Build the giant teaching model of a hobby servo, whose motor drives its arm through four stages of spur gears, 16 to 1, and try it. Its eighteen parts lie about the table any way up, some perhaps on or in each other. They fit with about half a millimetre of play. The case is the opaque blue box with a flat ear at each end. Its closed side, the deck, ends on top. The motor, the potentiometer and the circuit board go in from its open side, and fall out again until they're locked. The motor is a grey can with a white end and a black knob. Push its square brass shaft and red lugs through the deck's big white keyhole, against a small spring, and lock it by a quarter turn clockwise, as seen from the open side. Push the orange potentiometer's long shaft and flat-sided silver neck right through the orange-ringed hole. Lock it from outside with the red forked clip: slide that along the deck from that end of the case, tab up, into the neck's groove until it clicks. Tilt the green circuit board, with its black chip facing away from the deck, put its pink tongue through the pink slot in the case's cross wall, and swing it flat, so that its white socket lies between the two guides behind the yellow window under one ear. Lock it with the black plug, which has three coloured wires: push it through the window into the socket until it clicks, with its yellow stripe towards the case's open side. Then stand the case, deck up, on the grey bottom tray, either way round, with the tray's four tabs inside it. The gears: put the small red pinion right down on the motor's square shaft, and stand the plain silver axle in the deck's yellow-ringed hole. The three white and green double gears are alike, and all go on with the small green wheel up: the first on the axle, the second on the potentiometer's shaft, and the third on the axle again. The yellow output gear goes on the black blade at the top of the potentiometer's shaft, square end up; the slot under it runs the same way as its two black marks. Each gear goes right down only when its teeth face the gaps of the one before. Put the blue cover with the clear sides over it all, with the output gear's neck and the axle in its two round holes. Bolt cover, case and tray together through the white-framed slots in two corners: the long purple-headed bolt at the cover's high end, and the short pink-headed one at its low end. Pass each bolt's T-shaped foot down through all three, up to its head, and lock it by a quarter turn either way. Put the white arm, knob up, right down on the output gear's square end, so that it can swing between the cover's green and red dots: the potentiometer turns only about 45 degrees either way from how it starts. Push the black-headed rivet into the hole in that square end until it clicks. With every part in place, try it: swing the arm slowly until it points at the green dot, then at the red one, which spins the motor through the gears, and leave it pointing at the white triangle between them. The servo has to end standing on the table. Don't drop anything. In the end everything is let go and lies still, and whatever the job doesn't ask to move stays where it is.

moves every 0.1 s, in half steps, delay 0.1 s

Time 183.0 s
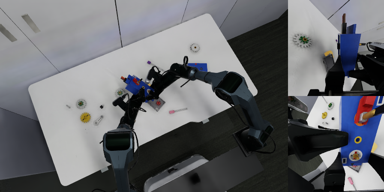C575 R510777332446580475526544586070 L498769332526543586555420523058

R498496504 L499504497
R498496504 L499504497
R499496502 L501504498
R497496501 L501504498
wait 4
L493494481
L485486462498498499500
L481478447
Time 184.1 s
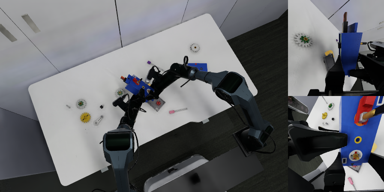C575 R510776332445580475526544586070 L498769330526545585555420525058

L480470444
R514498507503504495490 L486472454488496501500
R529498514503506488490 L490474464476492504500
R557498520506510478490 L492490474467488504500
R579504524506512472490 L495508478464486501500
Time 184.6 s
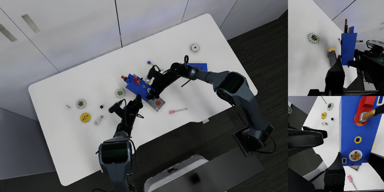C575 R513774333448583477529542586070 L494764321522554581557425534058

R583508526505514471490 L497516483467486500500
R588512530505516471490 L499514493471486500500
R590512529505518469490 L504512500472486498500
R591514527507518470490 L506514501472486498500
R593516528507518470490 L514516504472486498500
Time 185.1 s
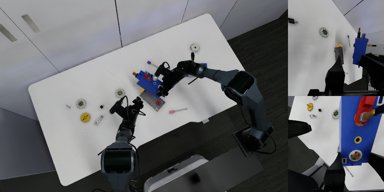C575 R529774337464592485544531584070 L494769319514571569555437554058

R595518529507518470490 L520518505470486497500
R591520527506518472490 L525518507472488498500
R591524527507518470490 L534524507468488498500
R591528527508518468490 L543530507465488499500
R583526526508516473490 L544528505468488498500
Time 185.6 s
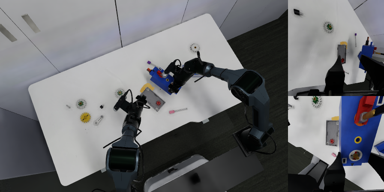C575 R546776342481598492557518580070 L499772321509584554552450569058

R581534525512514470490 L557530509465488499500
R579542524513512467490 L570532511463488498500
R561538520513508473490 L562526509468490498500
R536530513508506484490 L564530506468488498500
R518524504503502493490 L567534507465486499500
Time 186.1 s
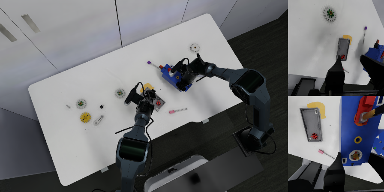C575 R559780347499600500565501576070 L510777324506593536549466580058

R509520500 L564532506470488499500
R507518499 L561536502469486501500
R507518499 L553540500469486501500
R507518499 L547540500471484502500
R505516498 L534530494478488501500
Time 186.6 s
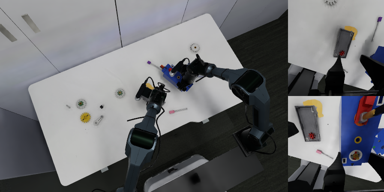C575 R559781347499600501565500576070 L521784327502598518543483589058

R505512498 L523530493480488500500
R503506499 L516528494483490499500
L514528493485490499500
L512526493487490500500
L512522493487490500500
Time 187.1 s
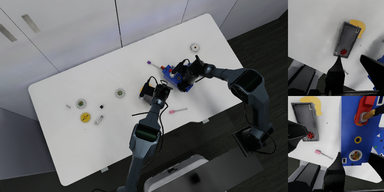C575 R560782347500600501565500576070 L523789327500600508539493592058

L512520493489492499500
L512520493489492499500
L512520493489492499500
L512514493491492500500
L511508492494494499500
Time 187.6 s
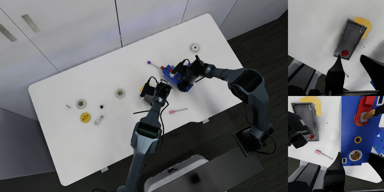C575 R560782347500600501565500576070 L524793327499600502535498594058

L510504493496496500500
L510502493
L508502493
L508504493
L505504494
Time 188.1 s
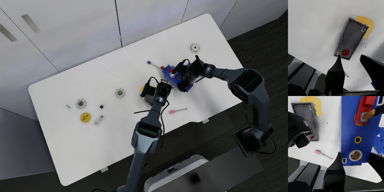C575 R560782347500600501565500576070 L525793327499600501535499594058

L504502495
hold
hold
hold
hold
L500508500501500498479
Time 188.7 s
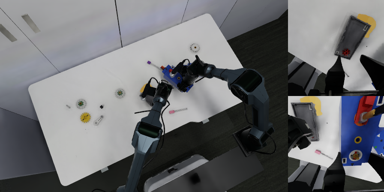C575 R560782347500600501565500576070 L525793326499600501534500594058

L499516497500500500479
L500522496500500500489
L498528495
L499532497
L500530500
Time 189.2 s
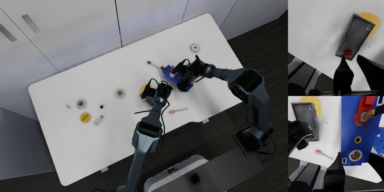C575 R560782347500600501565500576070 L525796325499600499534501594038

L499528502
L499518502
L500516504
L499516506
L499520506
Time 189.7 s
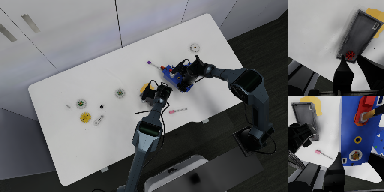C575 R560782347500600501565500576070 L525800324499600498534502594038

L499520506
L498512508
L499512506
L497512505
L497512505
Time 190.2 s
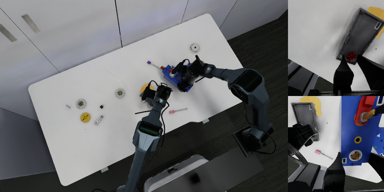C575 R560782347500600501565500576070 L525801325499600499534501594038

L498512504
L498512504
L497512501
L496510498
L495508496
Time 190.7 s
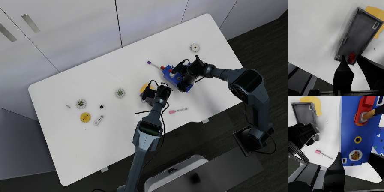C575 R560782347500600501565500576070 L526802326500600502534498594038

L495502496
L497492501
L497492501
L496492500
L497494501
L497494501
L498494499
L497494501
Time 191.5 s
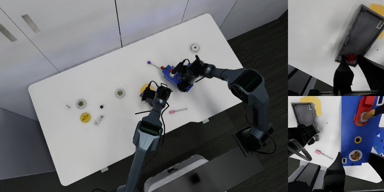C575 R560782347500600501565500576070 L526803325500600500534500594038

L499494502
L499496502
L501496503
hold
hold
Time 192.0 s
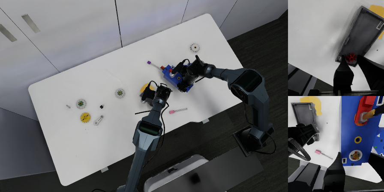C575 R560782347500600501565500576070 L525803325500600500533500594038

hold
L500500500501500498474
L500500500501500498474
L500500500500500500486
L503500504501500498486
L503500504501500498486
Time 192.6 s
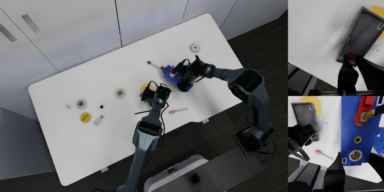C575 R560782347500600501565500576070 L525803325500600500533500594027

L503500504
L503500504
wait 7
L498478499
L498454499
L476450480
L452454457
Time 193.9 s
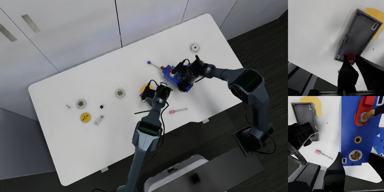C575 R560782347500600501565500576070 L525798326501600501533499594027

L441470446496498503490
R478486485 L436480448
R456472471503498504490 L433482449
R445462461505496504490 L439482451
R431466454504496506490 L431490459
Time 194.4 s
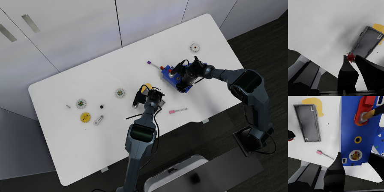C575 R556780344498600502565500576070 L512793314500600498531502595027

R427478448 L423500466
R428490446 L421508470
R425498447 L416512472
R426508445498502499490 L415514474
R430512447 L418516477
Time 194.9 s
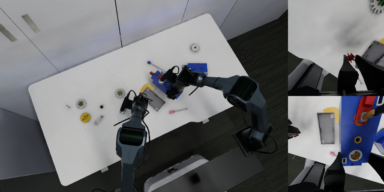C575 R541779334496600503565500576070 L496794308500600499531501595027

R433520449497502496490 L421516476
R441524452 L427514477501502503490
R449524458497502496490 L438510477
R459520465 L449508481
R471512477 L467504487
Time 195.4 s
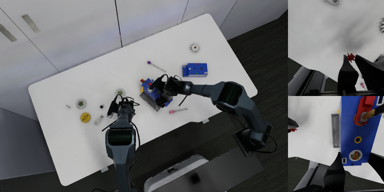C575 R530784326498600501567500575070 L482797304500600499531501595027

R481514484 L482502492
R487518490 L494500495
R488520492499498497490 L498498495
R488518492 L499498493
R487514494 L499498493
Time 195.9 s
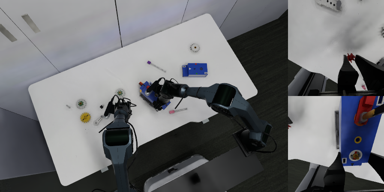C575 R529789324500600500567500574070 L480797304500600499531501595027

R488512492 L498498495
R488512492 L498500495
R486510493 L499500497
R485504495
R486498498
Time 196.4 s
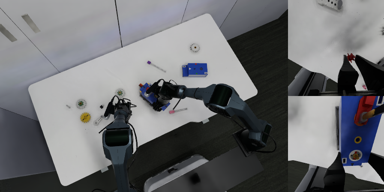C575 R529792323501600499567500574070 L480797303500600499532501595027

R486496498
R486496498
R487496499
R492498498
hold
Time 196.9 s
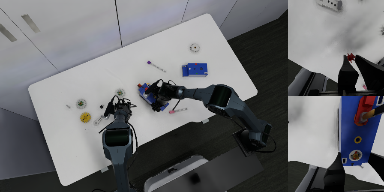C575 R527791323500600500566500575070 L480797303500600499532501595027

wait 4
R502504501
R500508500
R500510500
R502512501
R499510502
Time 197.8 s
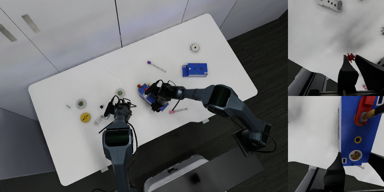C575 R527793323500600500566500575070 L480797303500600499532501595027

R499508502
R498506504
R499508502
R499508502
R501508503
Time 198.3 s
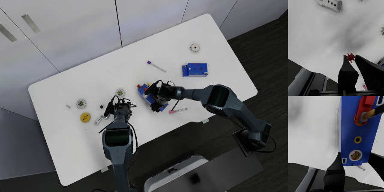C575 R527794323500600501566500575070 L480797303500600499532501595027

R502506501
R502504501
hold
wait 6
R502502501501500498516
R503502499501500498516
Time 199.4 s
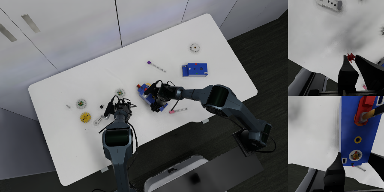C575 R526794323499600501566500575073 L480797303500600499532501595027

R503502499499500497512
R506504496
R506504496
R509504495
R506504496
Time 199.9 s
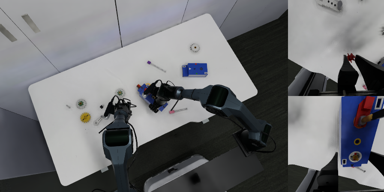C575 R526794324499600502566500575084 L480797303500600499532501595027

R505502498
R504500497
R504500497
hold
hold
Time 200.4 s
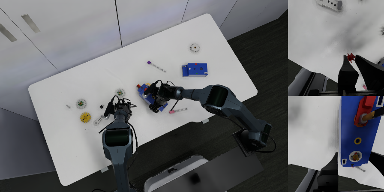C575 R526795323500600501566499575084 L480797303500600499532501595027

hold
R501480498
R501460498
R501444498
R500432500
R501432498
